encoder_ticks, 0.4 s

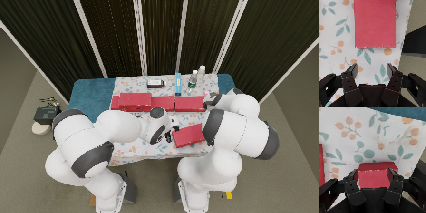R joints -15 -3 -10 -152 13 140 -4, 359 -394 101, -6 19 -98, -97 -23 2, 60. L joints -35 -3 -18 -156 -21 164 -2, 276 -100 109, 5 -21 -98, -97 -25 0, 59. Camera -142 -38 1136, 53 -1 -85, -1 -100 0
1875,2012,1935,321,2191,3643,2005,60,1653,2019,1843,275,1806,3910,2022,59

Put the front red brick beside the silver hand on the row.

1867,2008,1924,307,2197,3652,1961,60,1651,2052,1833,289,1857,3928,1960,59
